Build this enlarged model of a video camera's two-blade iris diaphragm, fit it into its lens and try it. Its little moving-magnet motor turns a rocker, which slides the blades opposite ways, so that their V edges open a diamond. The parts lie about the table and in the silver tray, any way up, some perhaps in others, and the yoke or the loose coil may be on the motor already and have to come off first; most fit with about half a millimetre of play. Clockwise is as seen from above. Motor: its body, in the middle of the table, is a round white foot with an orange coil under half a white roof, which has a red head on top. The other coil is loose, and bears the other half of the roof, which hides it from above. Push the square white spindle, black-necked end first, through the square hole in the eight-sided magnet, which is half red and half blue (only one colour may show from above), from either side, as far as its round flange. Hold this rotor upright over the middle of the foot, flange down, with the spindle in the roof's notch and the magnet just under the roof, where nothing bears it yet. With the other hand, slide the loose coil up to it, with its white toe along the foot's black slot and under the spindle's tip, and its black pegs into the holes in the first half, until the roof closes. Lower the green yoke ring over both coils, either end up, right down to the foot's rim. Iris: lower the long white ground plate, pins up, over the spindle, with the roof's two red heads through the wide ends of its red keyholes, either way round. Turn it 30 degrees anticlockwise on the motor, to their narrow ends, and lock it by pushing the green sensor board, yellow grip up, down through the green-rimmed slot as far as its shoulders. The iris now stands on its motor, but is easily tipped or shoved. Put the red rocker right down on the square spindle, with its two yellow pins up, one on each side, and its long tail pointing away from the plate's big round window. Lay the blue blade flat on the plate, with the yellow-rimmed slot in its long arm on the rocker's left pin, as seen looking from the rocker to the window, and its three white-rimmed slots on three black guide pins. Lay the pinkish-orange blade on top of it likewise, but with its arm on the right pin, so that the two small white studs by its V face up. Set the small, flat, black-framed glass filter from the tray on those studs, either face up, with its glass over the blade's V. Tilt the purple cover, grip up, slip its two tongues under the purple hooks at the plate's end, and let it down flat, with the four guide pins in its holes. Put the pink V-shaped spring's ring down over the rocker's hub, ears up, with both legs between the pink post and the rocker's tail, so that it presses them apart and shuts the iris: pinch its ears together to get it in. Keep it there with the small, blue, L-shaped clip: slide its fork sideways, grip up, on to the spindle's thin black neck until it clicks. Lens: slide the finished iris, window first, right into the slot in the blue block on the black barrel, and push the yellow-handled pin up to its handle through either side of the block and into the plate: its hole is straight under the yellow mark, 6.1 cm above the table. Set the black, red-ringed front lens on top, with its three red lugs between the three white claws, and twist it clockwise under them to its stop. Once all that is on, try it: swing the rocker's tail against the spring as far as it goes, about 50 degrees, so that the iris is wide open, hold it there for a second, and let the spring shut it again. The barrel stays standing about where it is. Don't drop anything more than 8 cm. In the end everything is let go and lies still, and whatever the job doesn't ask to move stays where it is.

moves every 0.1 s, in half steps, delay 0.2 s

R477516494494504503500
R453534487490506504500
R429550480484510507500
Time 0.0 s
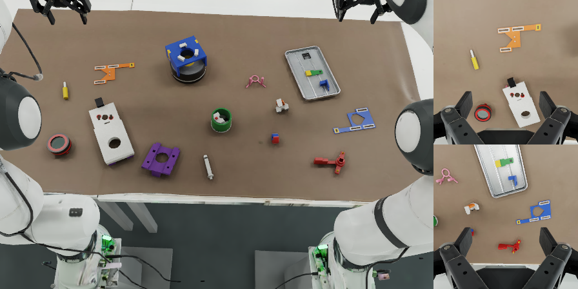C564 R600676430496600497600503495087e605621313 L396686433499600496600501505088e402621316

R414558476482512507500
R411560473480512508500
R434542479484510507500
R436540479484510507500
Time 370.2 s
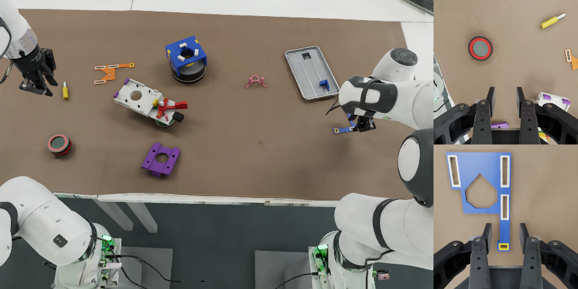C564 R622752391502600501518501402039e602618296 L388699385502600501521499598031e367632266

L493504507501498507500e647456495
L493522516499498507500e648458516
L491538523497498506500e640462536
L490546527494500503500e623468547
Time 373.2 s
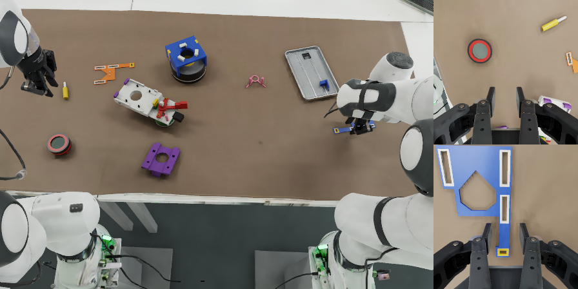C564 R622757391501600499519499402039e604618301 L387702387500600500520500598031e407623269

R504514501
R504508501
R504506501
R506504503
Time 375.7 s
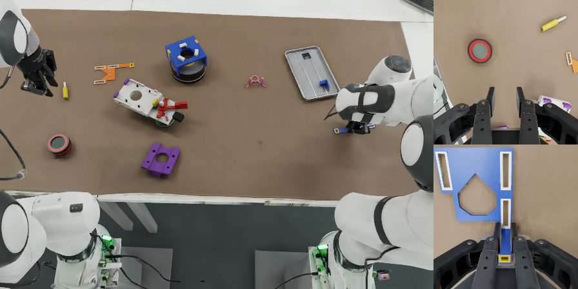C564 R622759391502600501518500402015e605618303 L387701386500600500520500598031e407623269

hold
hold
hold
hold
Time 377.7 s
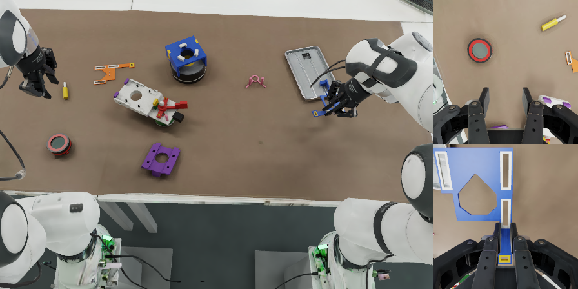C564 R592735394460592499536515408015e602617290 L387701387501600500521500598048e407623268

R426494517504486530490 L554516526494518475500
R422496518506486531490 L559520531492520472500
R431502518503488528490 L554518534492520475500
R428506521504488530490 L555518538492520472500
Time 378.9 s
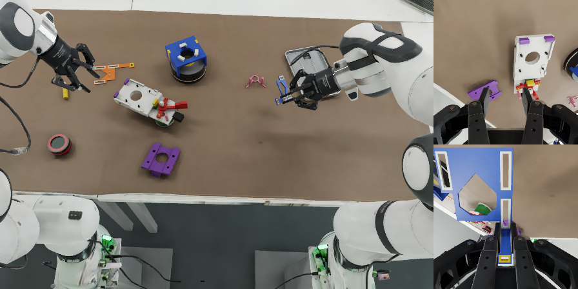C564 R555723397421562499539548421015e603618297 L414706396543590496545483588048e400619282

R422518521506490528490 L558520536497520472500
R418518522507492530490 L561520536500520469500
R425522521506492525490 L555518533500518472500
R421524520507492527490 L556520534500518472500
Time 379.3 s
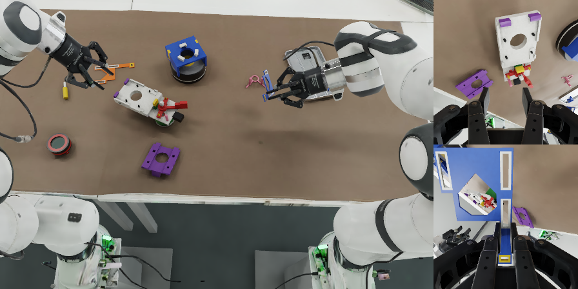C564 R543720399412548498534558426015e603618303 L424707400556583493550473583048e399618289

R415522520508492528490 L561520536500520469500
R422524518507494527490 L556520534500518472500
R419526518507494527490 L558524536501518470500
R415526520507494530490 L562524537503518469500
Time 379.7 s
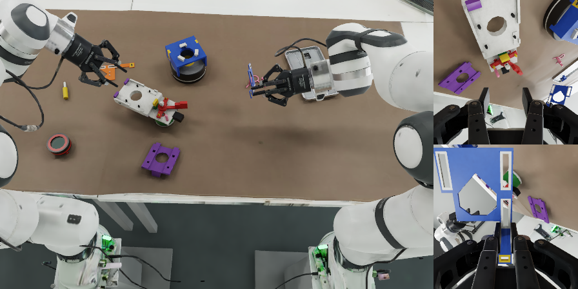C564 R530717400406533497526569432015e603620310 L434709403568573491551462577048e399618297

R422526518506496525490 L556524534504516470500
R418528520507496527490 L558524536504516470500
R412528520508496528490 L561526536504516467500
R419528518507496527490 L556524534504514470500
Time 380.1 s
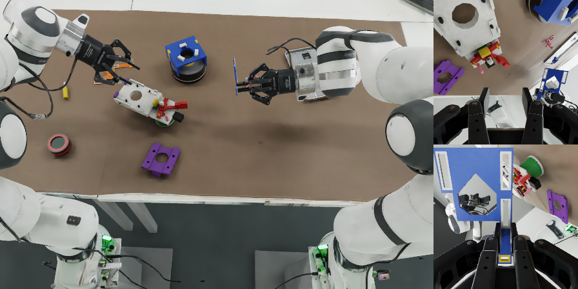C564 R518714402402517496516577438015e602622317 L443710407578562489550450571048e400619306

R414530518507498527490 L559526534506514469500
R411530518507498530490 L565528534507514467500
R418532517506498525490 L559526531507514470500
R415532517506500525490 L569530533509514466500
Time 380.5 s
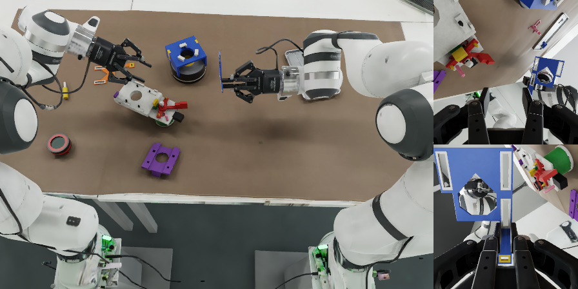C564 R506711404400502496504583445015e600626326 L452711411587548487544438564048e401621315

R417532518506500525490 L576530534510514465500
R433534515503500520490 L564528527507512470500
R445536513501500516490 L561530524507510473500
R456538513499500513490 L554526520506508475500
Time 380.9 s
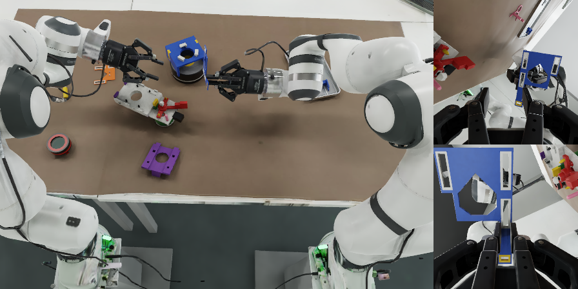C564 R495709405401487495491587451015e598631334 L462713414593534486535426557048e403624324

R462536510499500510490 L551522517506508475500
R466536508497500508490 L545520514504508479500
R473540504 L532520513501506484500
R480542503e483526528 L527518510501506487500
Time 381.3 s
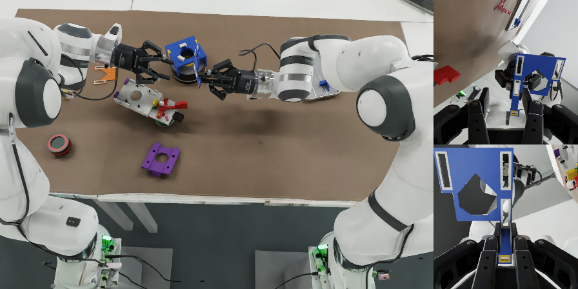C564 R489708406402479495483587454015e596634339 L470714416596522485527419552048e405627331

R486544503493500499490 L524516507500506489500
R489544500494500497490 L525516506499504487500
R492546500493500496490 L525516506499504487500
R493546501493500496490 L525518506499504487500
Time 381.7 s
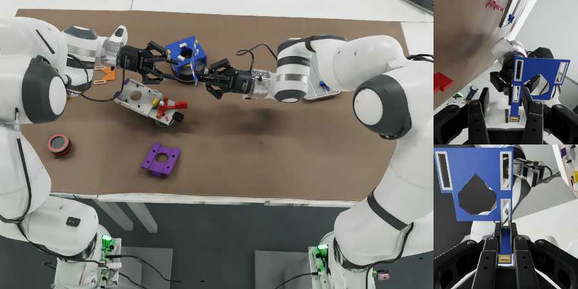C564 R487707407403476495481587455015e595636341 L473715417597517484523416549048e406628334

R494542503494500497490 L525520503499504487500
R494534503 L520518506499504490500
R496520504 L514518506499504493500
R496506504 L508516506497504494500
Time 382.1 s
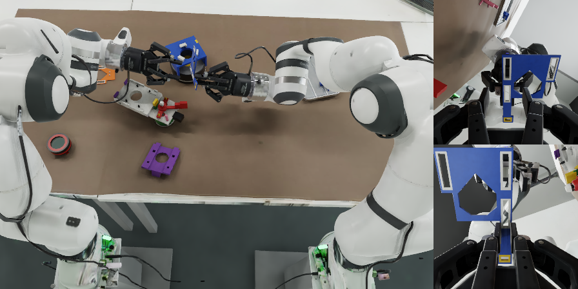C564 R487711406403477495481586453015e595637342 L476715417598513484519414547048e407629336

R497496503 L507514504496504496500
R500494500 L507514504496504496500
R500494497 L506514506494504497500
R501498496 L506514506494502497500
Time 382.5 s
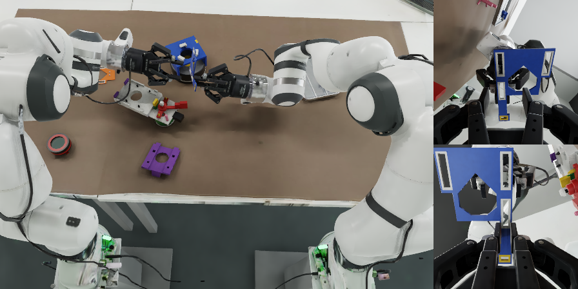C564 R486714407403476496481586452015e594639344 L477715417598512484518413546048e407630337

R503498494 L503512506
R503498494 L499506504
R503496494 L497498503
R503496494 L496494501
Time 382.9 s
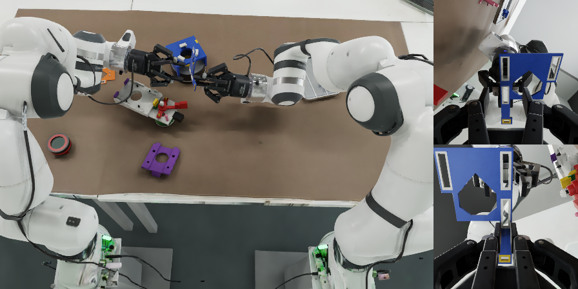C564 R486713407403476496481586452015e594639344 L478718417598511482518414547048e407632339

R503496494 L499494499
R503498494 L500496497
R503498494 L501496496
R501500493 L501496496
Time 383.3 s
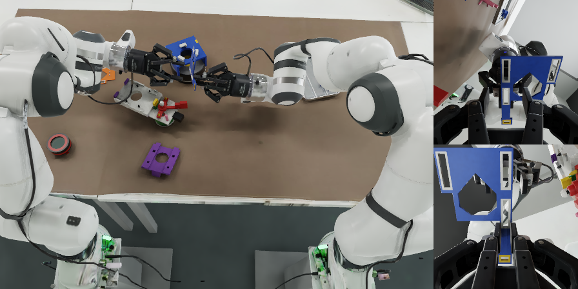C564 R486713408403477496481586453015e594639344 L478718418598510483517414548048e407632340

R501502493 L499496496
R501502496 L499496496
L499496496
L499498496
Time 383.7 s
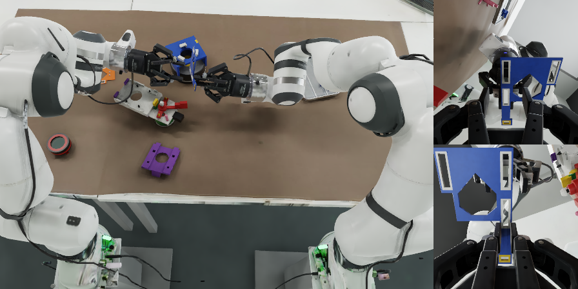C564 R486713407403477496482586453015e594638343 L478718418598510482517414548048e407632340

L499500496
L499502496
L499502496
L499504496
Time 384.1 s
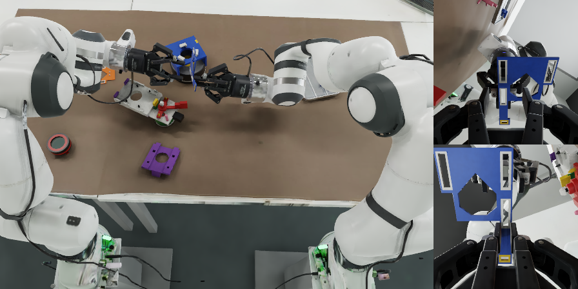C564 R486713407403477496482586453015e594638343 L478717418598510482517414548048e407632340

hold
hold
hold
hold
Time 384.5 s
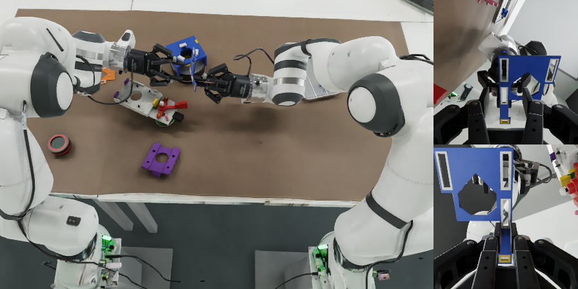C564 R486713407403477496482586453015e594638343 L478717417598510482517414548048e407632339

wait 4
L510500496
L518500493
L520500494
L525498492
L527498493
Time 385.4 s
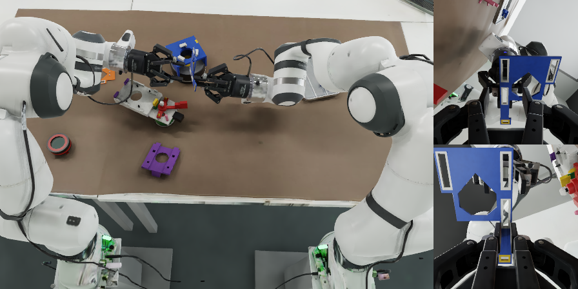C564 R486713407403477496482586453015e594638343 L478717417598510483517414548048e407631339

L528498494501498499500
L528498494
L528498497
L527500496
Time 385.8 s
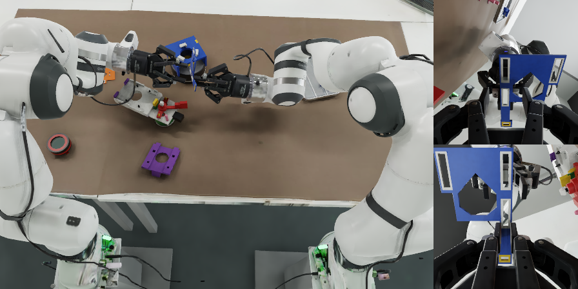C564 R486713407403477496482586452015e594638343 L481717416598511482518414548048e408631338

L527500499
L521500499
L516498501
L513498501
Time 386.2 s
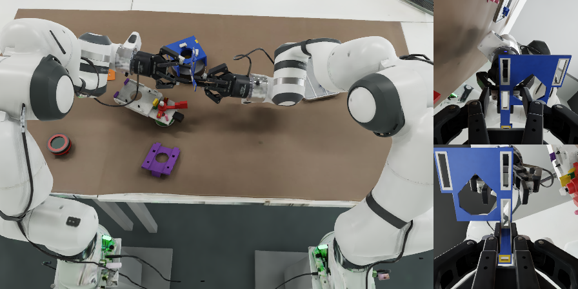C564 R486713407403477496482586452015e594638343 L483717415598511482518414548048e408631338

L511498503
L510498501
L510498501
L510498501
L507500501
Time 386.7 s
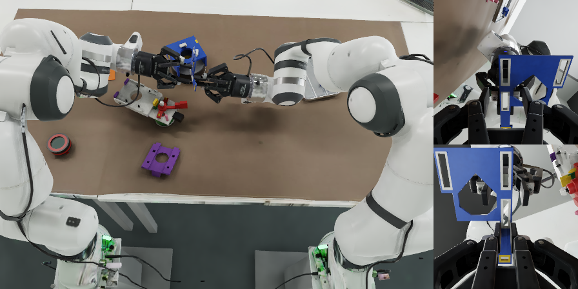C564 R486713407403477496482586452015e594638343 L484717415598510483518414548048e409631338

hold
hold
hold
L497500500503500500460
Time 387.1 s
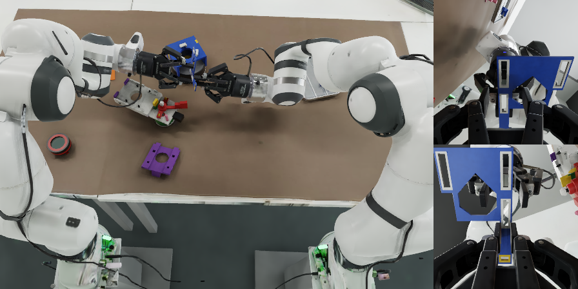C564 R486713407403477496482586452015e594638343 L485717416598510483517414548048e409631338

L497500500503500500460
L497500500500500500460
L499500499500500500468
L499500499500500500479
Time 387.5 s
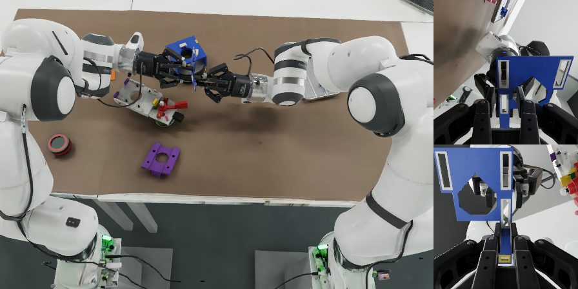C564 R486713407403477496482586452015e594638343 L485717416598510483517414547027e409631338

L499500499500500500479
L499500499500500500479
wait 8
R500498500
R500494497
R500494497
R500494497
R500494497
R500496497
R500496497
R500496497
R500496497
R500496497
R500496497
R500496497
R500496497
R500496497
R500496497
R500496497500500500514
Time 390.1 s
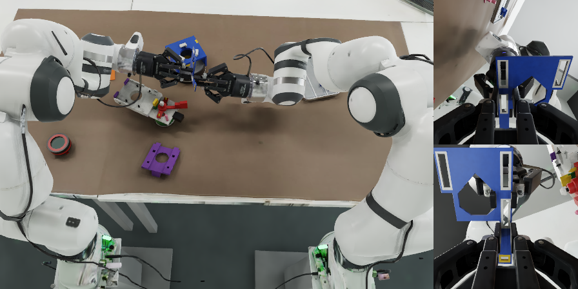C564 R486713407403477495482586453015e594638343 L485717416598510484517413547021e409631337

R500498497500500500513
R500498497500500500513
R501500499500500500505
R504506501
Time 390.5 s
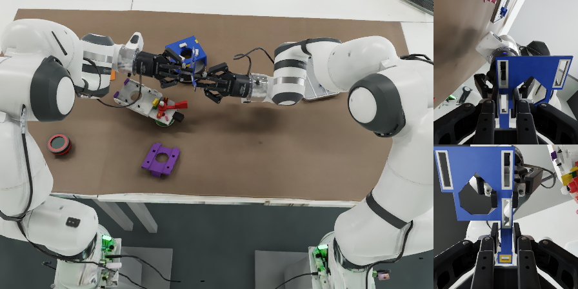C564 R486712406403477495482586453026e594638343 L485717415598510483517414547021e409631337

R504510504 L499500504
R504510504 L499500504
R504508504 L499500504
R503508506 L499500504
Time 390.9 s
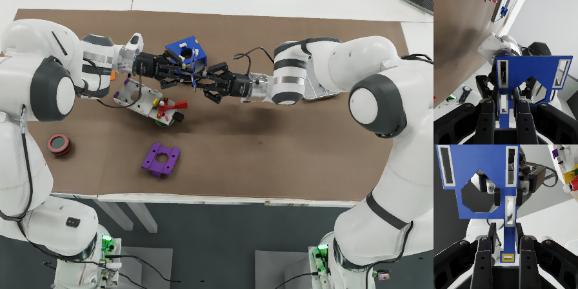C564 R486711406403477495482586453028e594637342 L485717415598510483517414548021e409631337

R501506504 L500500503
R499504504 L501500504
R497504503
R497504503
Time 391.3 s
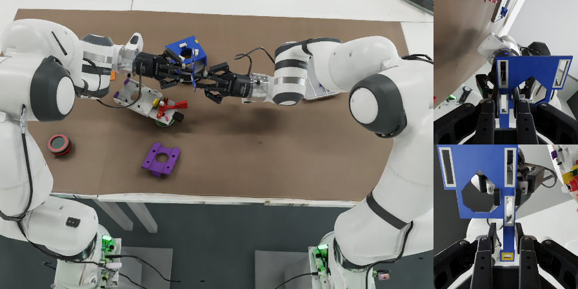C564 R486712406403477495482586453028e594637342 L485717415598510484517414547021e409631337

R497504503
R497504503
R496504501
R496502501
R496502501
R496500501
R496500501
R497498503
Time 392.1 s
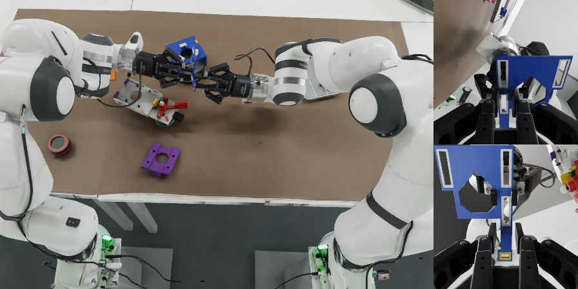C564 R486713406403477495482586452028e594637343 L485717415598510484517413547021e409631337

R497498503
hold
hold
hold
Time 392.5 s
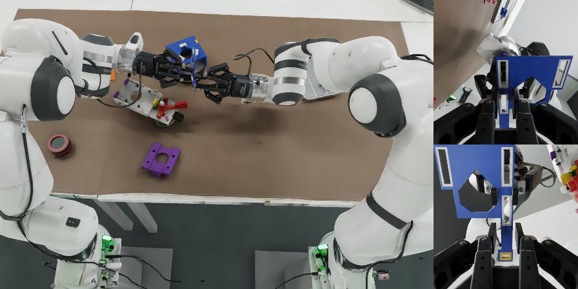C564 R486712406403477495482586452028e594637343 L485717416598510484517413547021e409631338

hold
R514502500
R528506500
R551512500501500499500
R571516497501500496500
R588516489511500483500
